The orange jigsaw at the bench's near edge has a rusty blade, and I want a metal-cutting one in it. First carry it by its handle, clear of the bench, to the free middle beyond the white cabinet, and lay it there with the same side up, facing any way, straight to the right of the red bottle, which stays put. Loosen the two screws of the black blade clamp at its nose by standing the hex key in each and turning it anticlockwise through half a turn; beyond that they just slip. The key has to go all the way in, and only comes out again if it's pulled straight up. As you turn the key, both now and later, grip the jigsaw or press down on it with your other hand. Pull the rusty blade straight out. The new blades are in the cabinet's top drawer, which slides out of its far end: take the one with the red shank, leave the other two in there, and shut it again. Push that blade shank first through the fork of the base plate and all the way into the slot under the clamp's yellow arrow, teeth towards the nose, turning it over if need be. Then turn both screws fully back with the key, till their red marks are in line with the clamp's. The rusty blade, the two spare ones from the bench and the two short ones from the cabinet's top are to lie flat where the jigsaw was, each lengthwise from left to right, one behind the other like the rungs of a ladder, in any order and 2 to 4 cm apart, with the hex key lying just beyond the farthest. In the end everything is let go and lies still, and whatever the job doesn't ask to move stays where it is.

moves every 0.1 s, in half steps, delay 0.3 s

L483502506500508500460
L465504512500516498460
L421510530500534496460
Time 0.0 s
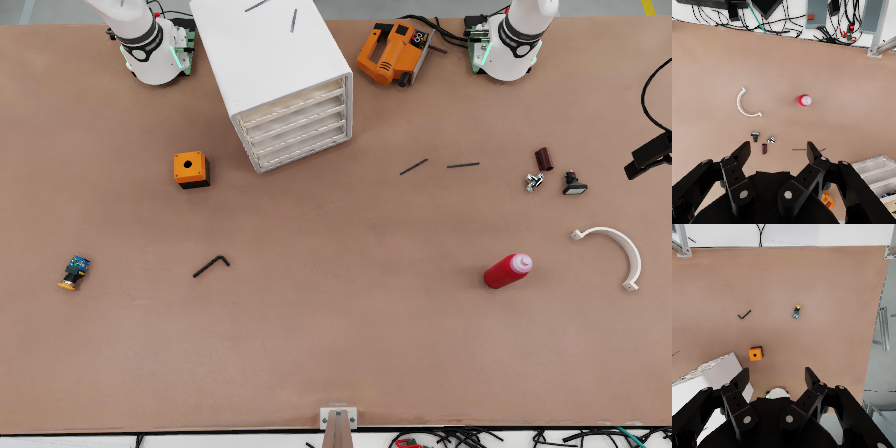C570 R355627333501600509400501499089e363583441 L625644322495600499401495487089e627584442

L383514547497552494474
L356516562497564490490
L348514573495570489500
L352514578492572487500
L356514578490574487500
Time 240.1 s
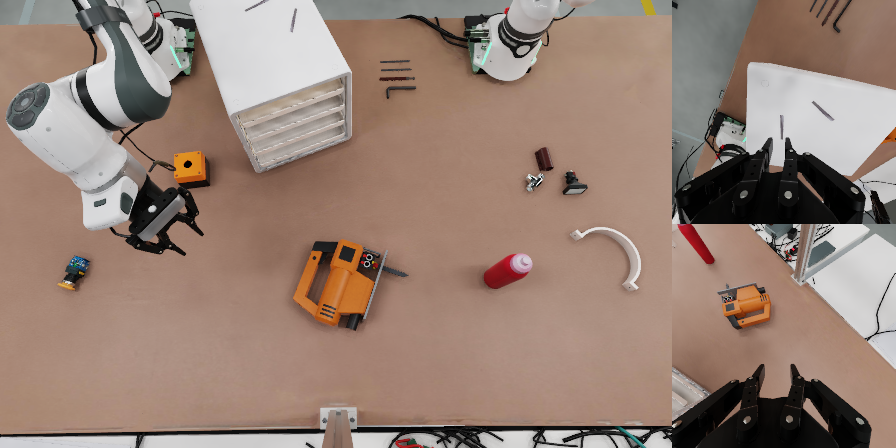C570 R427691307530593477440500420045e372589428 L455662454477595481556497417023e592588460

L482518484500506500500
L484516486
L487510490
L493502495
hold
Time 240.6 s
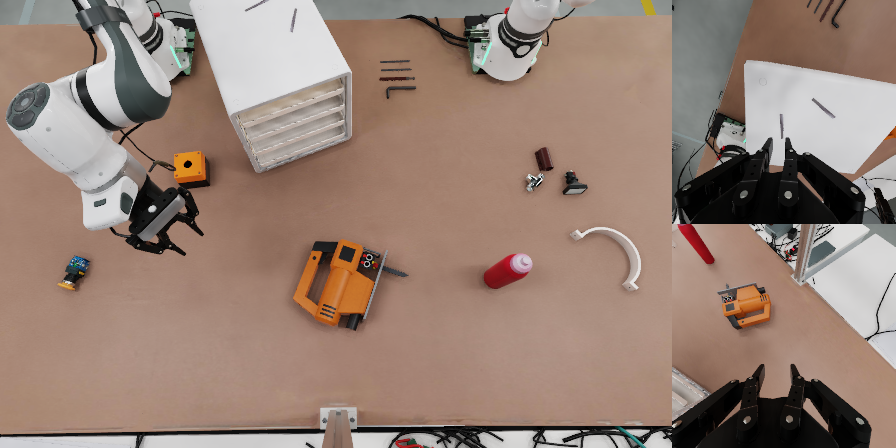C570 R427691307530593477440500420045e372589428 L454664453476595481553497415023e591589460

L502494500
L504496502
L506498501
L506498501
L506500501
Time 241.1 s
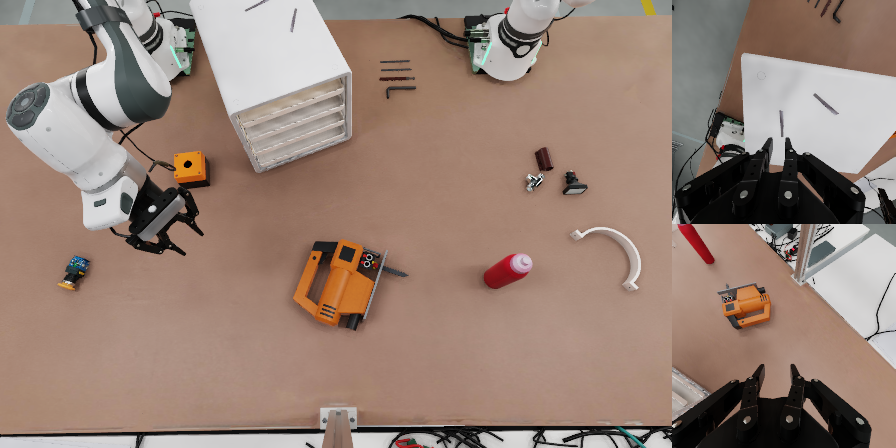C570 R427691307530593477440500420045e372589428 L452664452476595482553497415023e589590459

L506500501
L506500501
L506500501
L506500501
L508508501
L508516501
L512534499500496500500
L512546499
L508544499500494502500
L506542497500494504500
L503536496500494504500
L502530496500494504500
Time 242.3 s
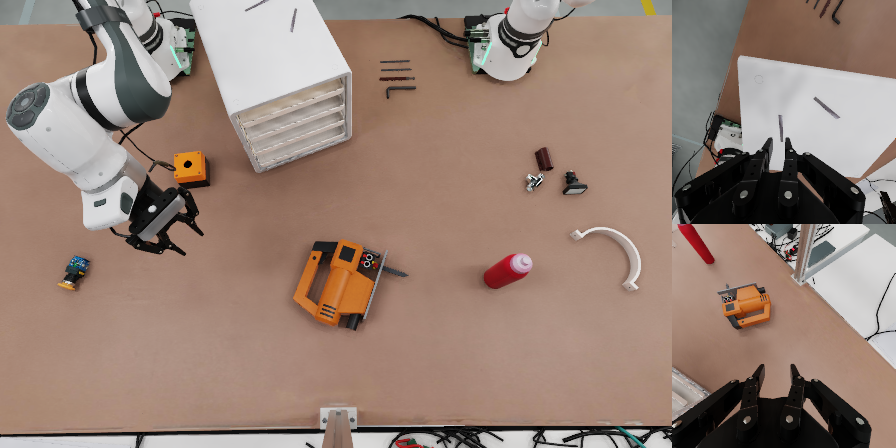C570 R427691307530593477440500420045e372589428 L454669452477596482552496415023e589590459

L501528494500494502500
L500526496500494504500
L498520496500494504500
L498520496502494504500
L497520494502494504500
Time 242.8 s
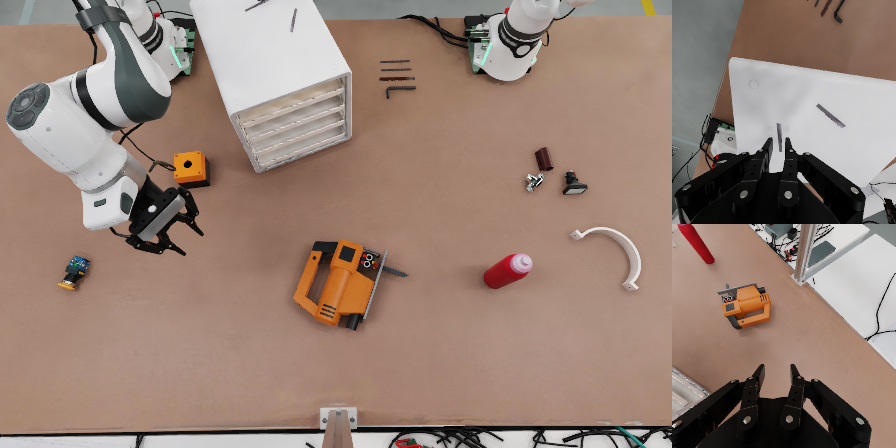C570 R427691307530593477440500420045e372589428 L454674452477595481552496415023e589590459

L497520494502494504500
L496520497500494504500
L496518497500494502500
L496516497500494502500
L494514499502494502500
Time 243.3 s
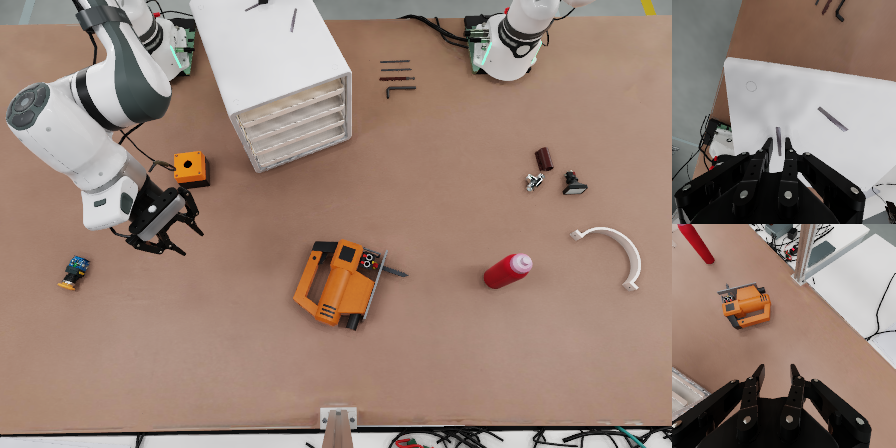C570 R427691307530593477440500420045e372589428 L455676452477595481552496415023e589590459

L494512499502494504500
L494512499502494504500
L494512499502494504500
L494512499502494502500
L494510499
L494506499
L494504501
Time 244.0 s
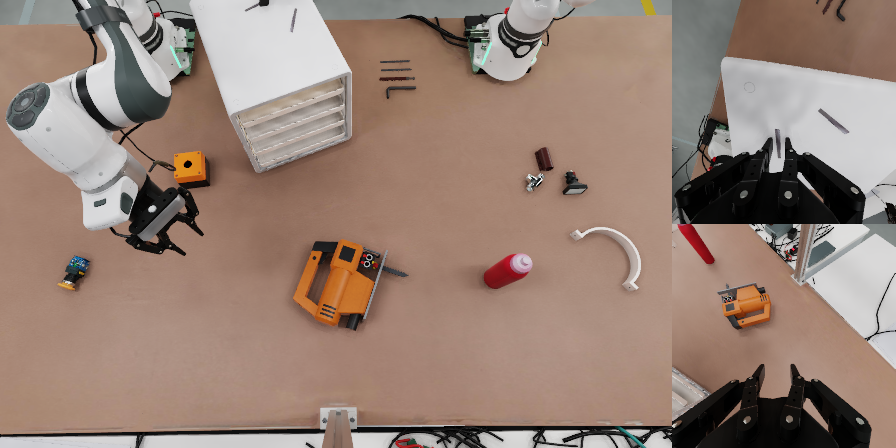C570 R427691307530593477440500420045e372589428 L455677452476595481554496416023e589590458

L496504500
L496504502
L498504502
L498504502
L498504502
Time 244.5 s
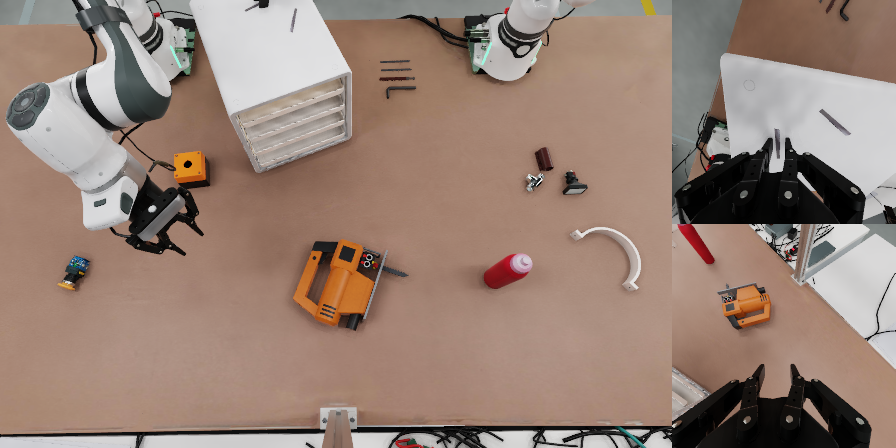C570 R427691307530593477440500420045e372589428 L454678452476595481555497416023e589590458

L498504502
L498504502
L498504502
L498504502
L498504502
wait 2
L502504500500500500477
L504504500500500500477
L504504500500500500477
L505504495500498498492
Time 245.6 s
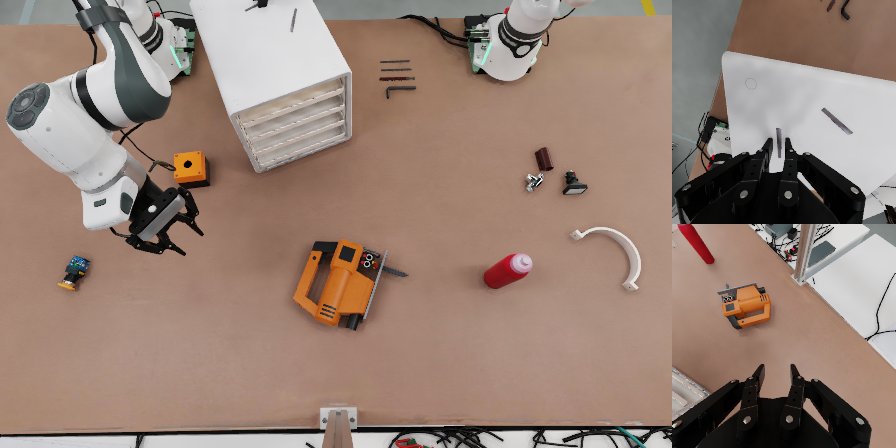C570 R427691307530593477440500420045e372589428 L454678452476595481555497416023e588590458

L505504495500498498494
L505504495500498498494
L505504495500500498494
L505504495
L505504495
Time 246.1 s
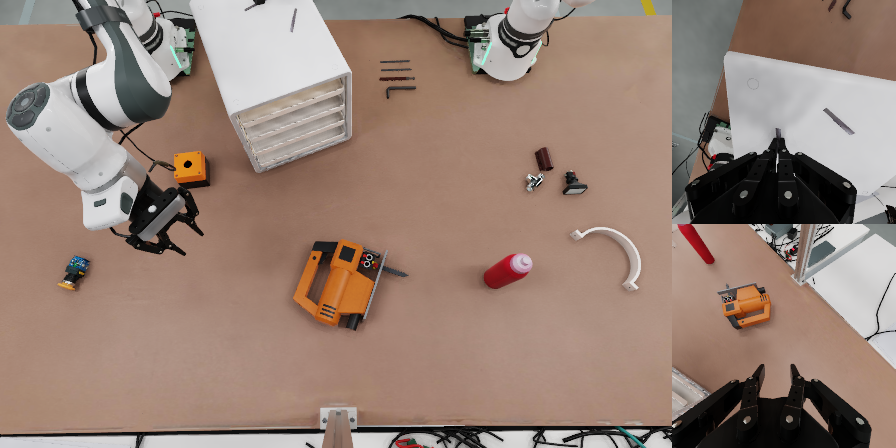C570 R427691307530593477440500420045e372589428 L453678453475595481555498416006e588590458

L505504495
L505504495
L505504495
L505504495
L505502495
L505500495
L505490495
L505480495
L503454496
L503428496
L500416498
L498412502
L501430508
L505448511
L507462511502506500494
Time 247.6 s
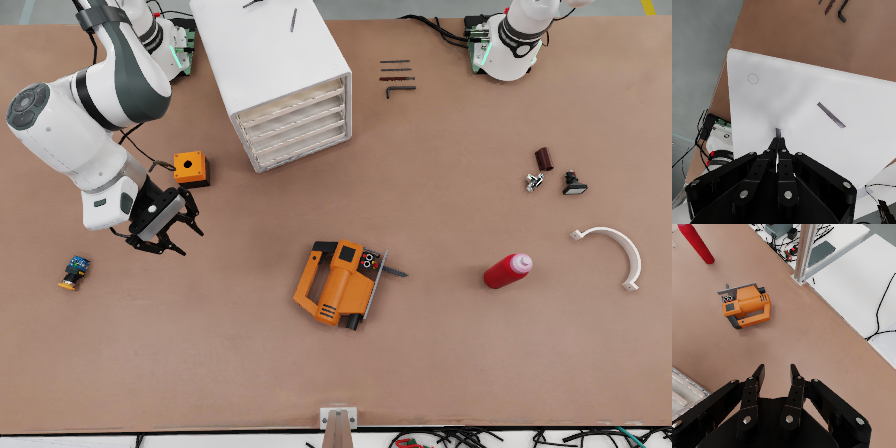C570 R427691307530593477440500420045e372589428 L453672451477595480557496418006e588590458

L509468511502506500494
L509468511502506500494
L509468511502506500494
L509470509
L511476505
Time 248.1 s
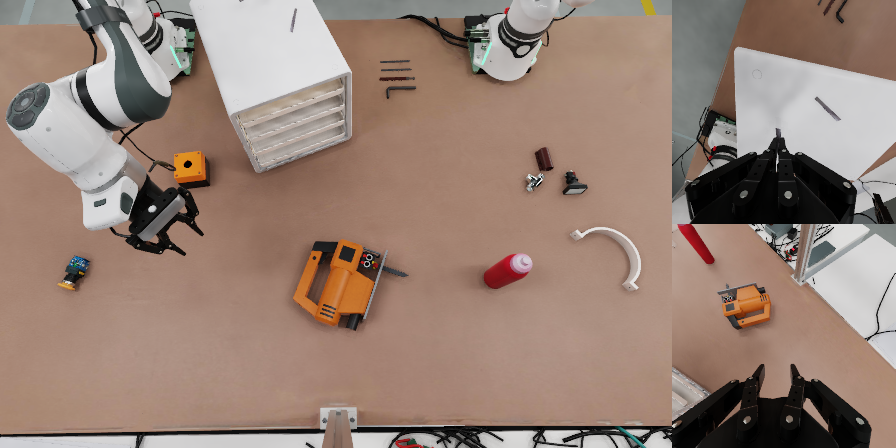C570 R427691307530593477440500420045e372589428 L452669451477595479556496418006e588590459

L508484501
L506494497
L504502498
L502508496
L502508498
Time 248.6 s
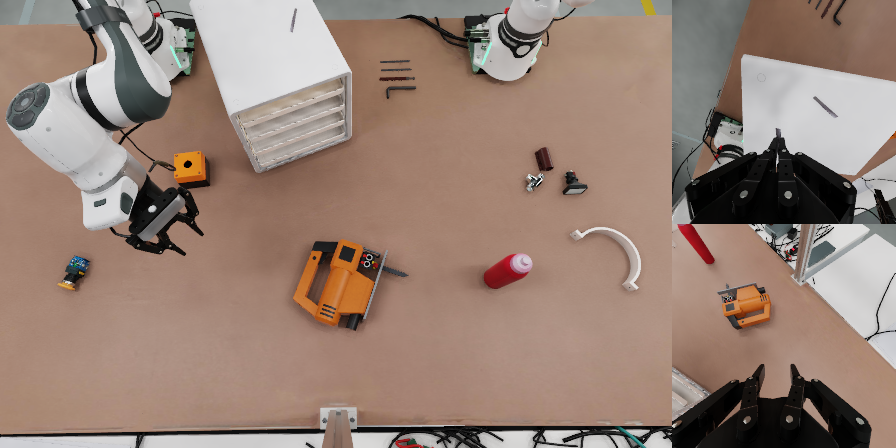C570 R427691307530593477440500420045e372589428 L453664452476595480555496416006e589589459

L502508500
L500506502
L500504502
hold
hold
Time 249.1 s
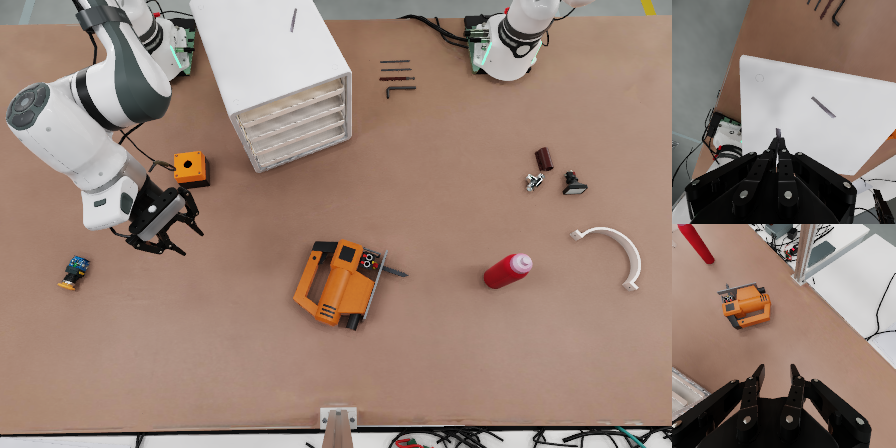C570 R427691307530593477440500420045e372589428 L454665452477595481555496416006e590589459

hold
hold
hold
hold
hold
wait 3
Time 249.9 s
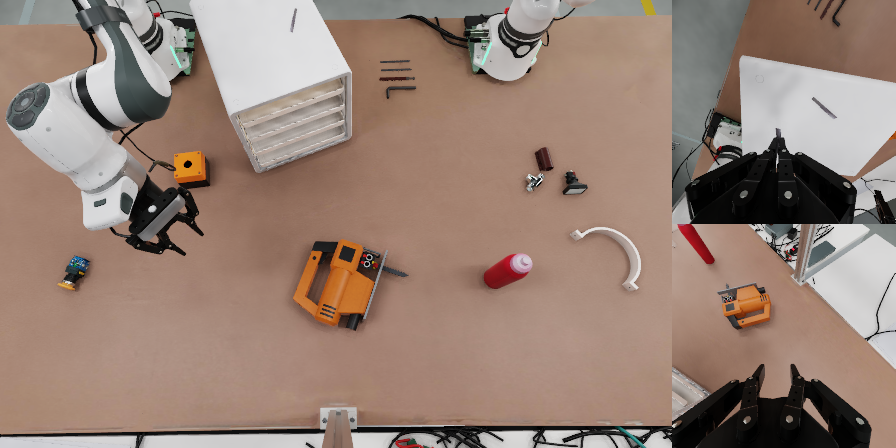C570 R427691307530593477440500420045e372589428 L454665452477595481554496416006e590589459

L517494506504490500494
L534490512506480499494
L576478527512458499494
L615466538518440498494
L651460548519424494494
L671456550519416492494
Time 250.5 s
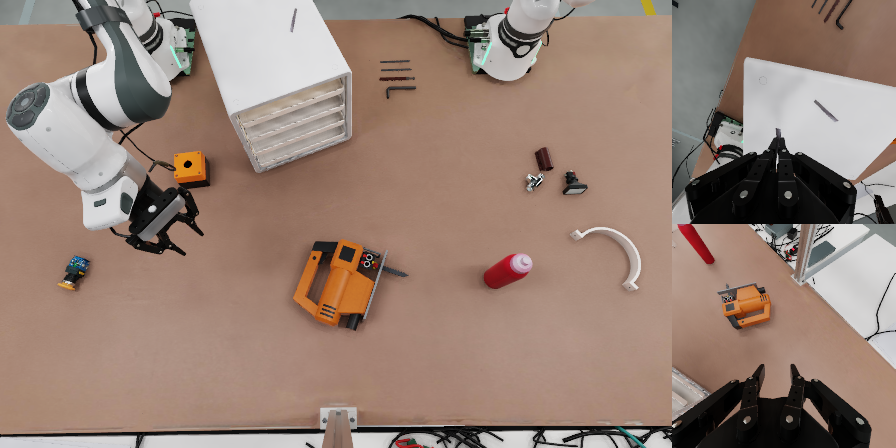C570 R427691307530593477440500420045e372589428 L456665454477596483560500420006e593588461

L681472546517406490494
L681488546515402490494
L676514543513396488494
L670530540512394486494
L662554537508392485494
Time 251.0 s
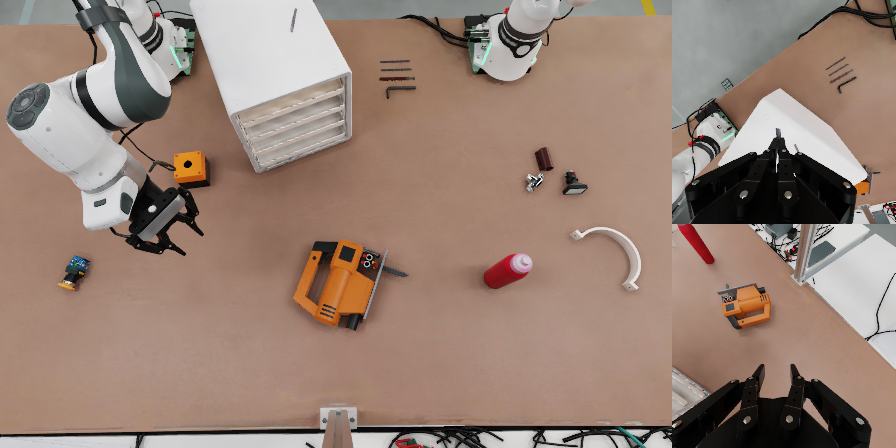C570 R427691307530593477440500420045e372589428 L482659465489599490592506462006e610582469

L653570534506392485494
L641588531502394484494
L632600528498396482494
L616612524494400483494
L601620522490406483494
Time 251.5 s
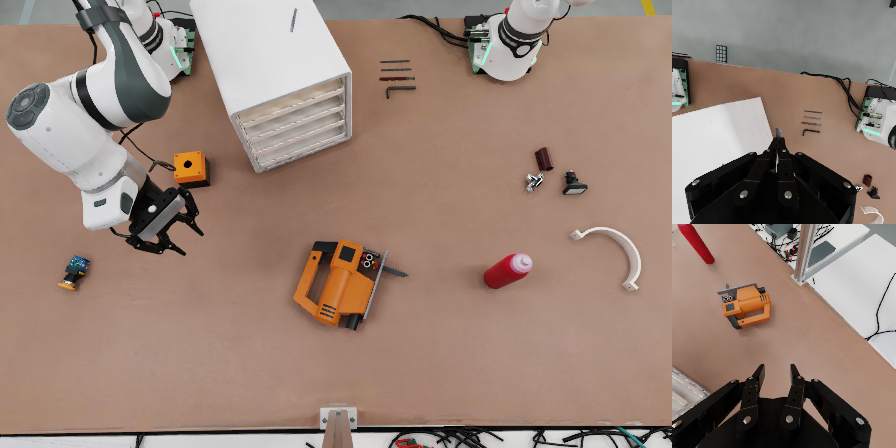C570 R427691307530593477440500420045e372589428 L511671474505600496596497529006e625581478

L585630520488410485494
L575636521486414486494
L561642521486420486494
L549648524486424486494
L536656528486428486494
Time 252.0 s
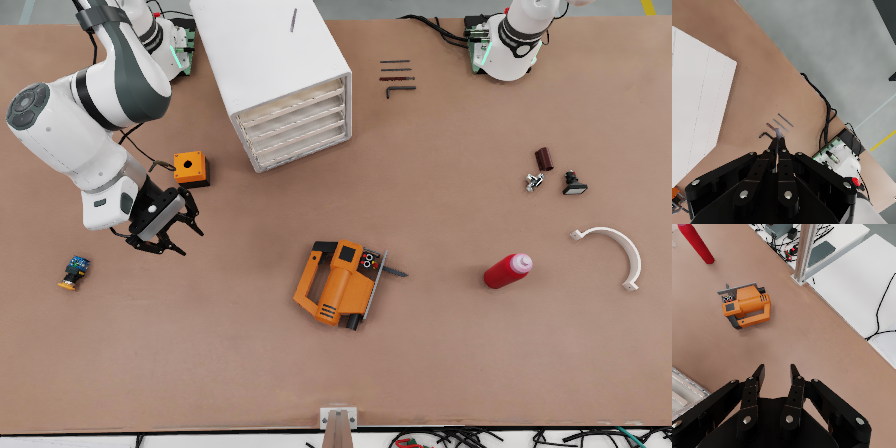C570 R427691307530593477440500420045e372589428 L532696478519598498561490579006e628581481

L530662531488432483494
L521662528488438483494
L516660528490444483494
L506642530494458487494
L497624529499472490494
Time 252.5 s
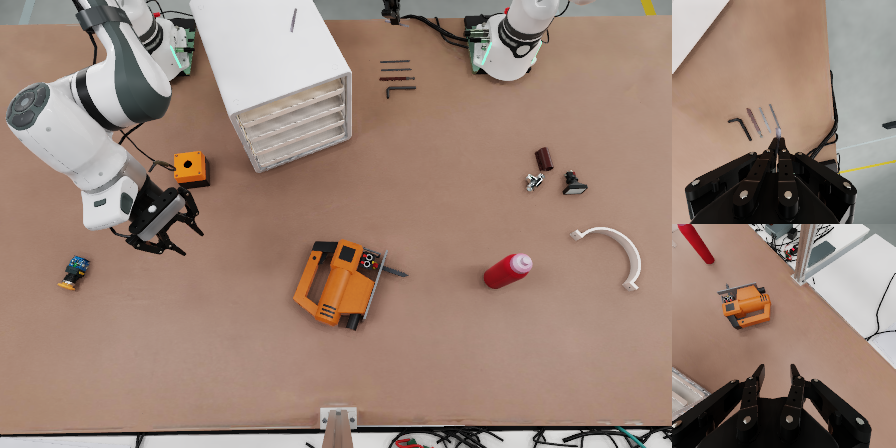C570 R427691307530593477440500420045e372589428 L543724479528596497517498599006e614582475

L489594522501484494494
L482568516502492496494
L475540513
L475524509
L475512507
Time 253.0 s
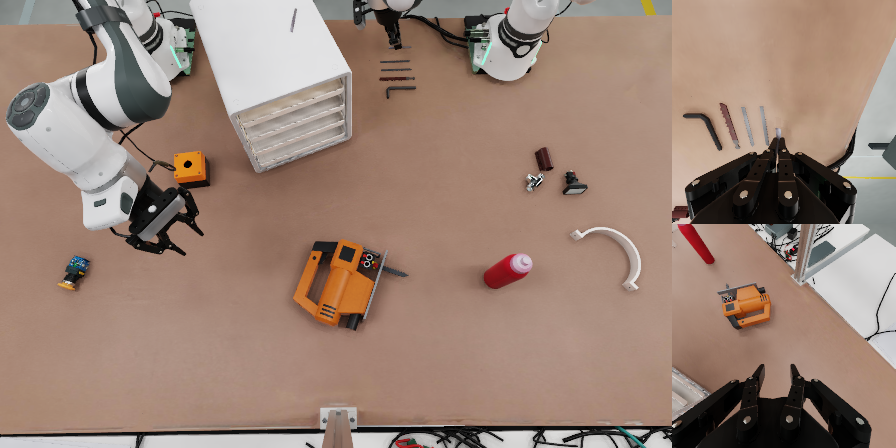C570 R427691307530593477440500420045e372589428 L547746482534594503497498600006e593588459

L476506505494502501494
L478504505494502501494
L480504504494502501494
L480504504
L480506502
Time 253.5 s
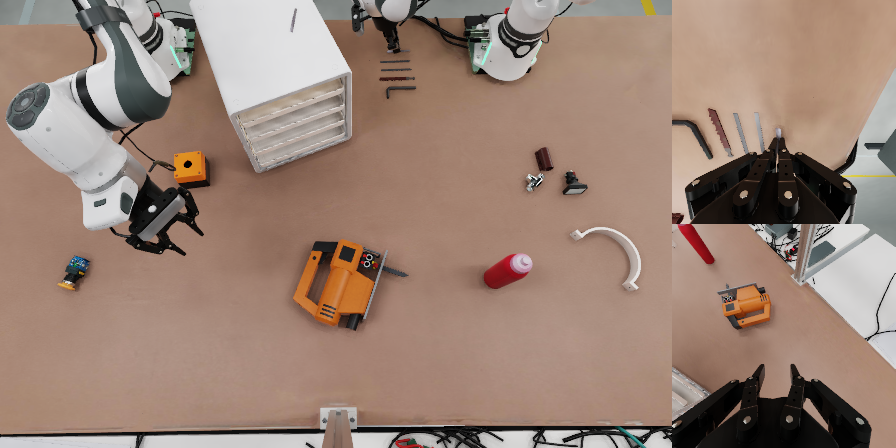C570 R427691307530593477440500420045e372589428 L546749483535594504496498600006e588591456

L484504504
L491504505
L498504502
hold
hold
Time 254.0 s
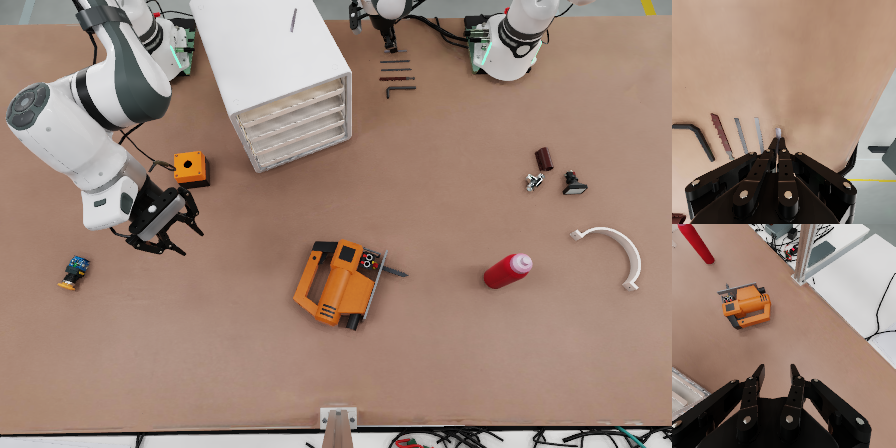C570 R427691307530593477440500420045e372589428 L544749483534594501497500600006e587591456

L502498498
L502496498
L500496498
hold
hold
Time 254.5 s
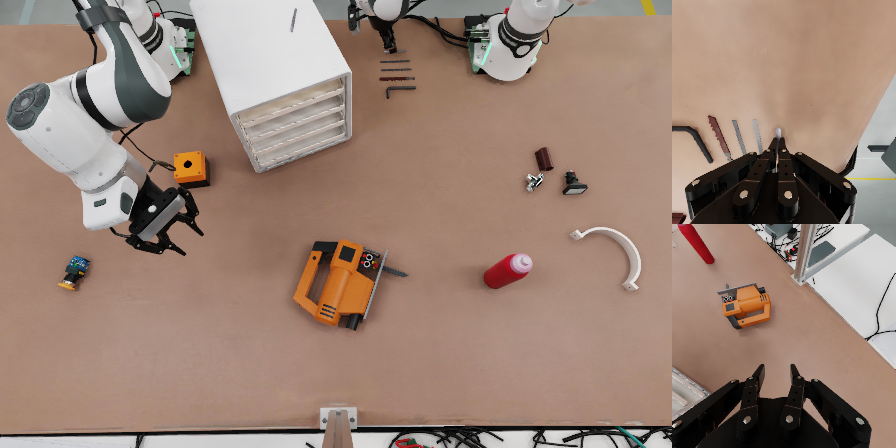C570 R427691307530593477440500420045e372589428 L544750483535594501497500600006e586592456

hold
hold
L502496498500500502517
L502496498500500502517
L502496498500500502517
L502496498500500502508
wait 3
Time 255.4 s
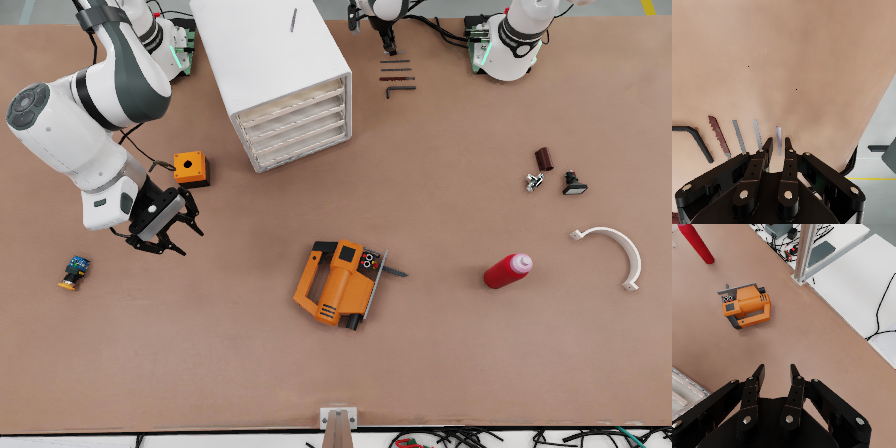C570 R427691307530593477440500420045e372589428 L544750483535594501497500600023e586592456

hold
L506500501
L504502502
hold
L500498502
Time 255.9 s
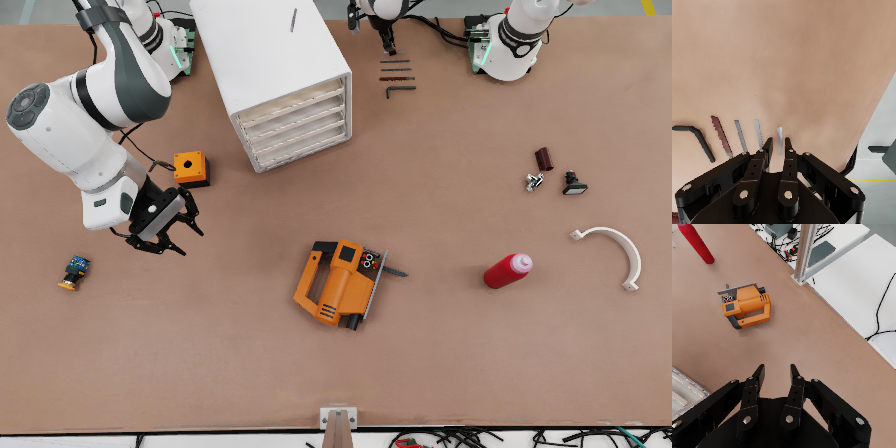C570 R427691307530593477440500420045e372589428 L544749483534594501497500600023e587592456

L498494502
L498468502
L496444502
L485404494502512502500
L476372485500522504500
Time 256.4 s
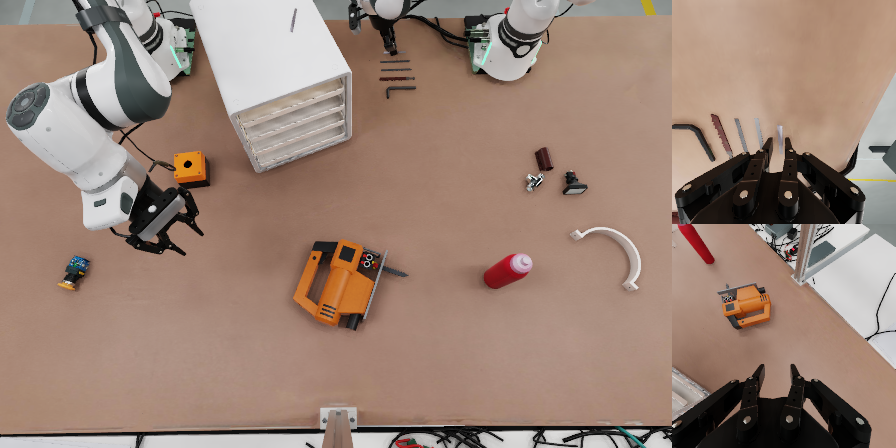C570 R427691307530593477440500420045e372589428 L544749483534594501496500600023e589590457

L457342477501532506500
L440324473501540510500
L428314474503546512500
L423312477505548511500
L419318478507552509500
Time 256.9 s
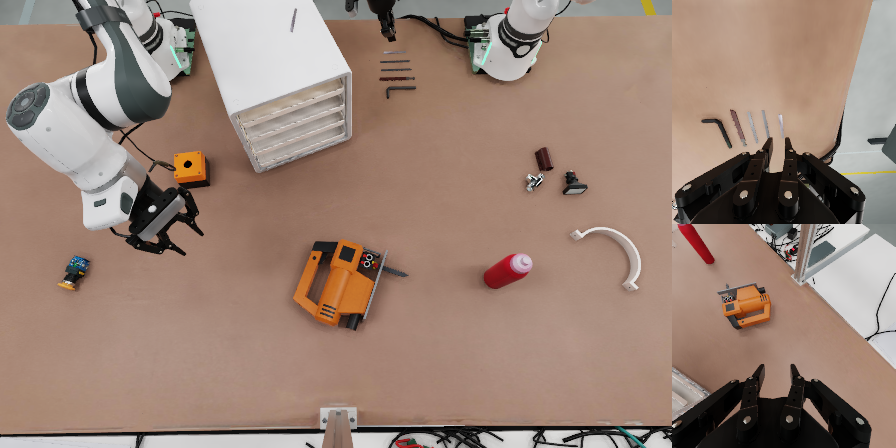C570 R427691307530593477440500420045e372589428 L539729481532595500509497600023e603584467

L413322476509554509500
L406328471509556507500
L403332467511558505500
L396340458506564503500
L391344445504570502500
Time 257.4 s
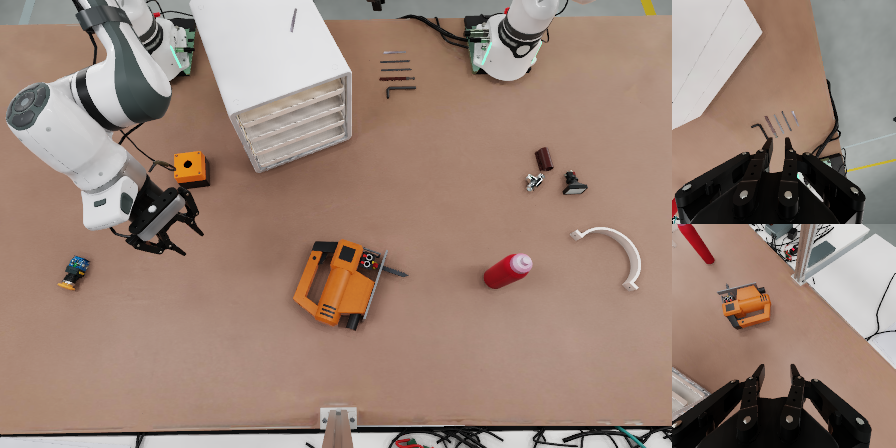C570 R427691307530593477440500420045e372589428 L525696476522597491541499591023e619581479

L383356434500574500500
L374370427500578496500
L365396414497582492500
L355418405497586488500
L350454389494590483500
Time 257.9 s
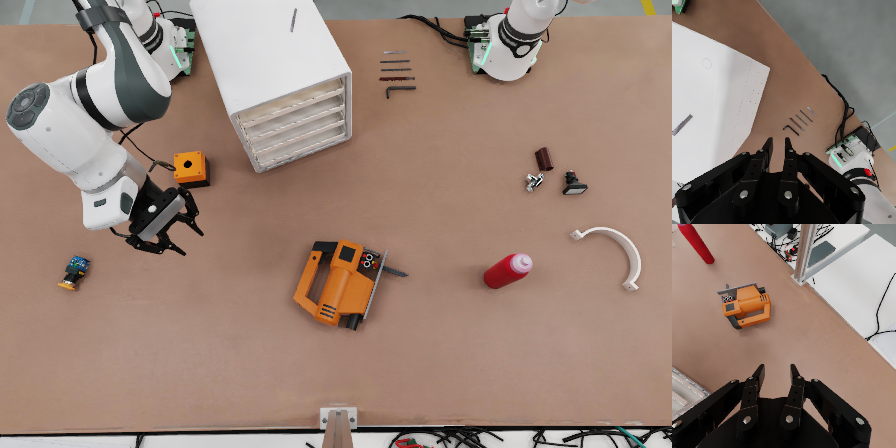C570 R427691307530593477440500420045e372589428 L508667467510598481577504564023e618581477

L346480380492592481500
L361518386491580479500
L377548396494568481500
L411560428496544486500
L438562453501526490500
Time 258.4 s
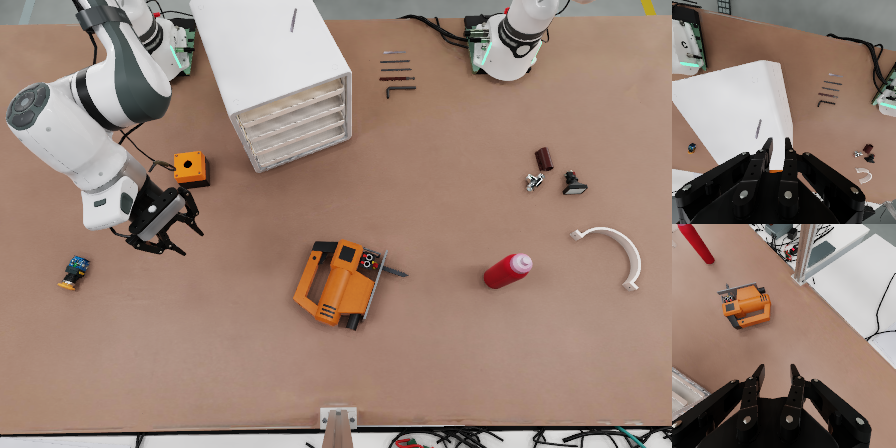C570 R427691307530593477440500420045e372589428 L486654449502595468600501510023e606583467

L460542471501514494500
L471522477500506496500
L477508479
L477506481
L479508480
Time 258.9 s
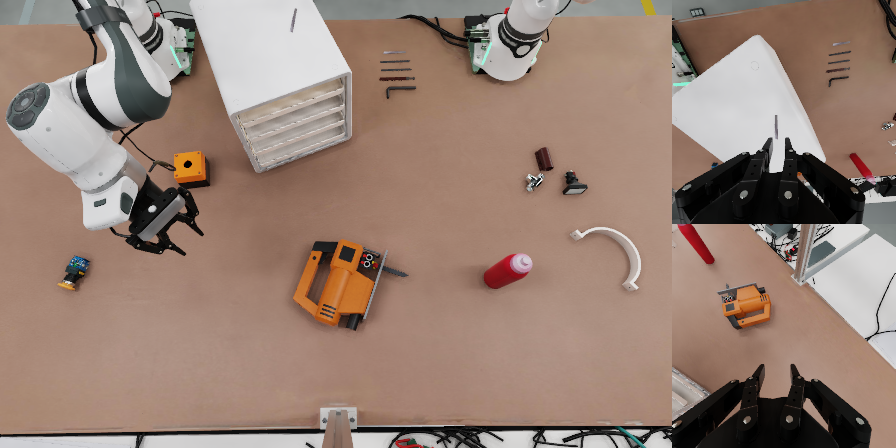C570 R427691307530593477440500420045e372589428 L477663442501594466599496491023e597586460

L479508480
L480510484
L485512490
L489510495
L498504498
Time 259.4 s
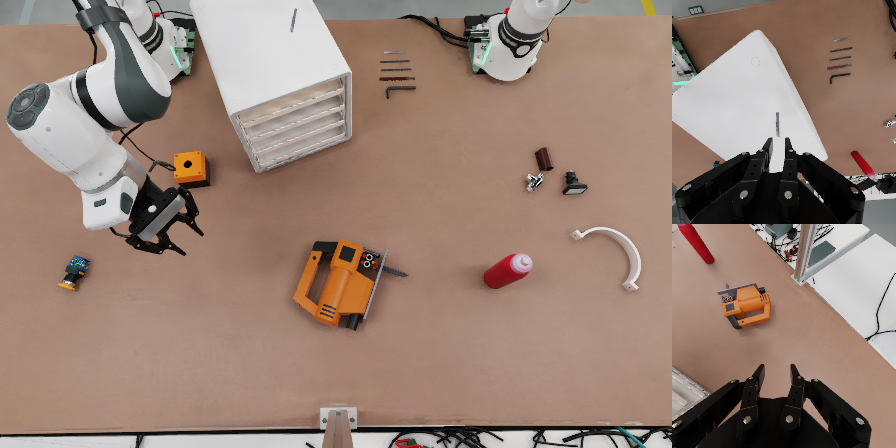C570 R427691307530593477440500420045e372589428 L475662440500594465599496490023e595587459

hold
L506494501
L506492501
L506496499
L506496499
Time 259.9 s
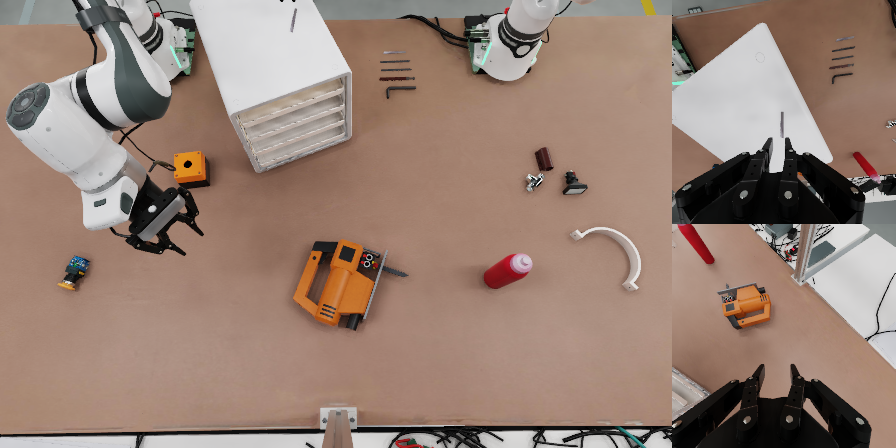C570 R427691307530593477440500420045e372589428 L473664439502594467599495490023e592588457

L506498497
L506498497
L506498497
L506498499
L506498499
L506500499
L506502499
L506504499
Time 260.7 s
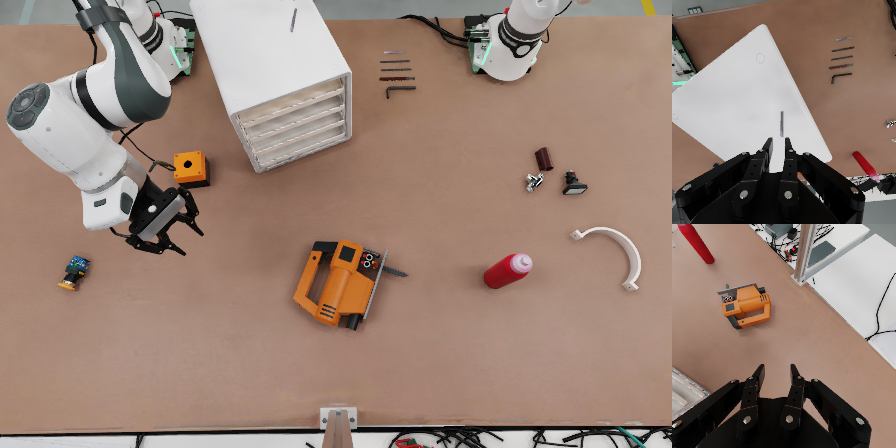C570 R427691307530593477440500420045e372589428 L473663440502594466599495490023e593588457

L504504500
L502502498
hold
hold
hold
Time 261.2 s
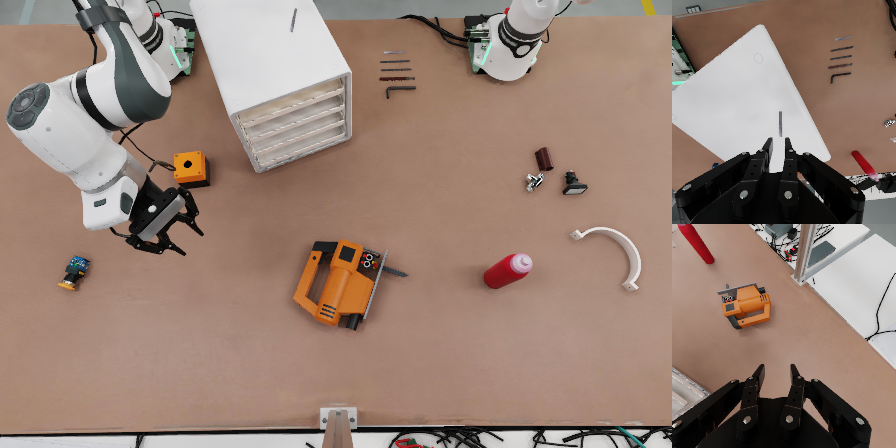C570 R427691307530593477440500420045e372589428 L474663440502594466599494490023e593588458

hold
L498510502
L498518504500502502500
L498536504
L498546504500504502500
L498542504
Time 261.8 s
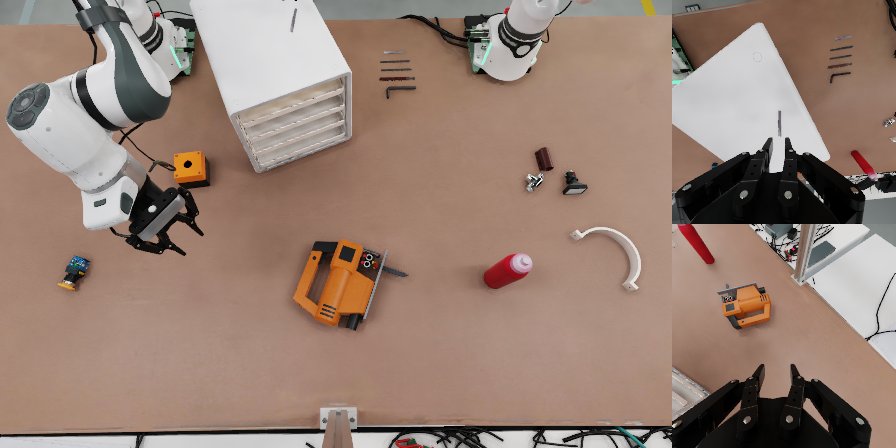C570 R427691307530593477440500420045e372589428 L474664439502594466599494490023e593588458

L498538502
L498532500
L496524498
L494522499
L494520499
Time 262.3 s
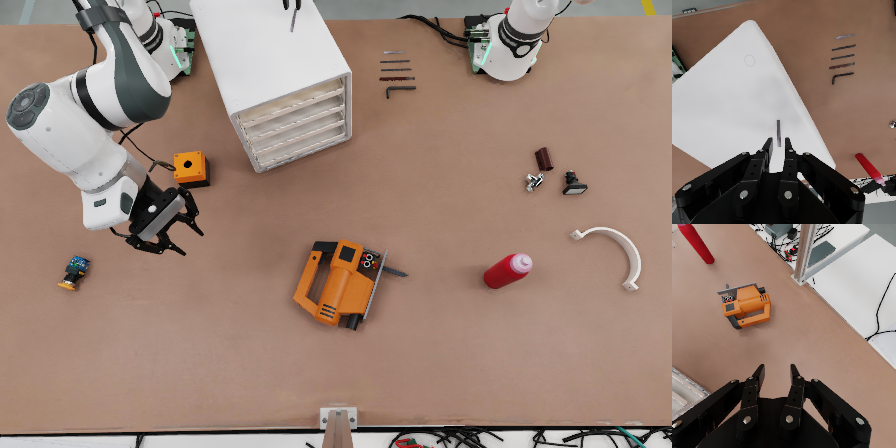C570 R427691307530593477440500420045e372589428 L475672440502594466599494487023e593588457

L492516501
L492514501
L492514501
L490516501
L490516501
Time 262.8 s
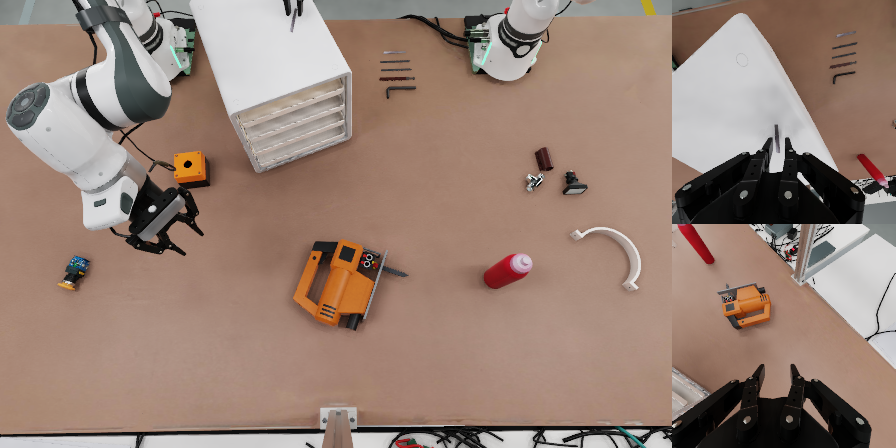C570 R427691307530593477440500420045e372589428 L476675440502594466599493486023e593588457

L490514501
L490512503
L488510503
L488508501
L488506501
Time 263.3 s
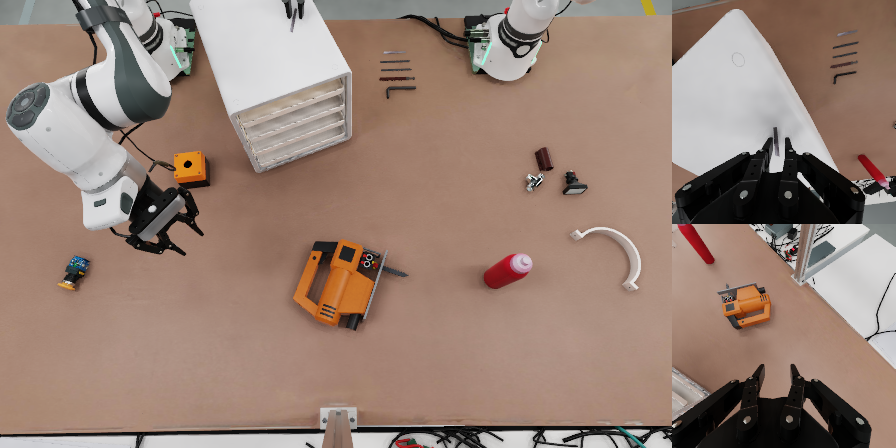C570 R427691307530593477440500420045e372589428 L476677440502594466599493486023e593588457

L488506501
L488506503
L490506503
L490506503
L493506505
L493506505
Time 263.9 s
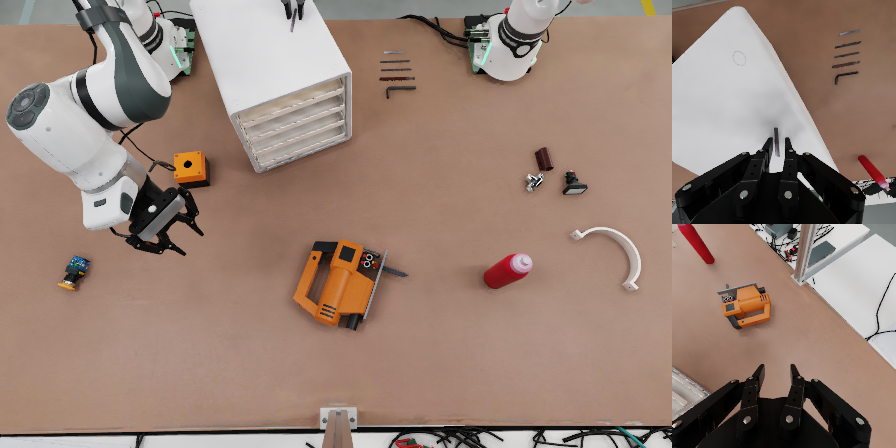C570 R427691307530593477440500420045e372589428 L476677440501594465599495488023e593588457

L495504505
L495504505
L495504505
L497504504
L497504504
L497504504
L498504504
L500502502
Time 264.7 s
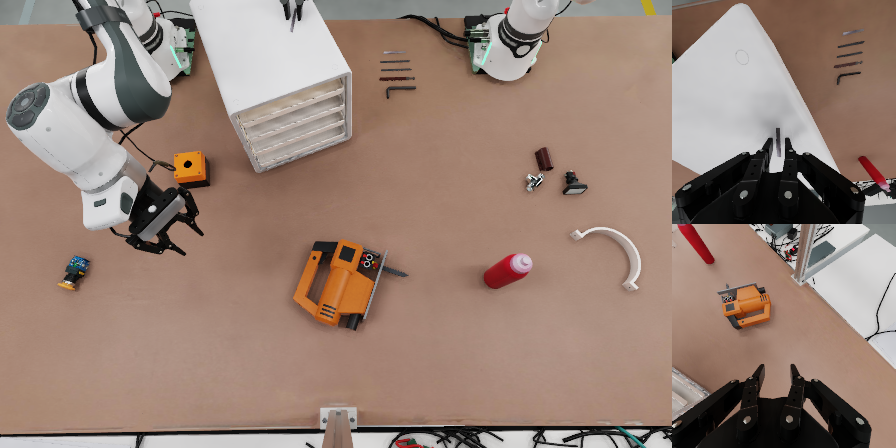C570 R427691307530593477440500420045e372589428 L475677440500594465599495488023e593588457

L500502502
hold
L502502502
L504502502
L504502502
L504502502
L504502502502500498477
L504502502502500498477
L504502502502500498478
